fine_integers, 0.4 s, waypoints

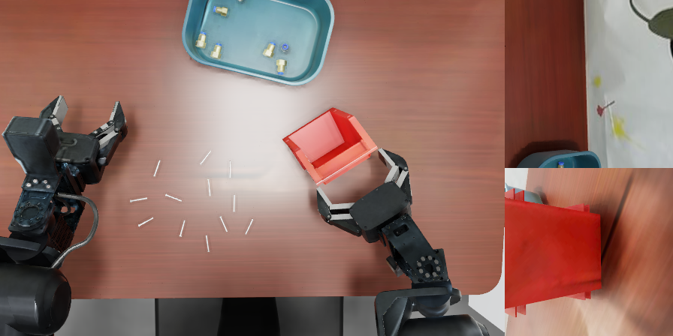R 253 -157 124, 67 42 -61, -53 85 1, 106. L 350 231 154, 78 -10 -62, -11 -99 2, 78. Camera 301 -6 855, -7 -1 -100, -1 -100 1
25301,-15718,12401,-6116,21647,3074,10597,34952,23134,15385,27657,-1379,13395,7839

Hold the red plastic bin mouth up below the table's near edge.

24248,-15548,16437,-7889,20507,3719,10660,30579,22498,11626,28072,4087,9737,1084
